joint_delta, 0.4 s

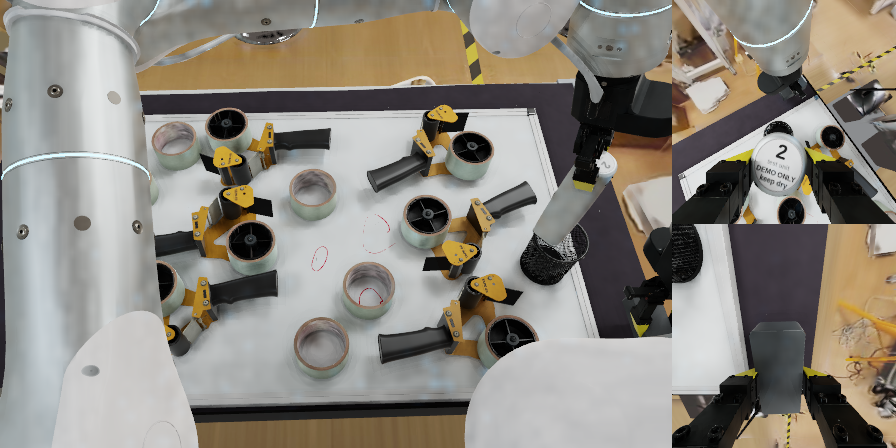R joints -123 85 -57 107 -62 44 79, 452 -524 65, -27 0 -96, 0 -100 0, 45. L joints 157 18 -60 88 63 15 -46, 592 -376 296, -13 -21 -97, -86 51 0, 50. Camera 156 -15 894, 51 -1 -86, -2 -100 0

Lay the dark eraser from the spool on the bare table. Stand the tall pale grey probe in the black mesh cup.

R548474477470478522518481 L450424516478576482483480
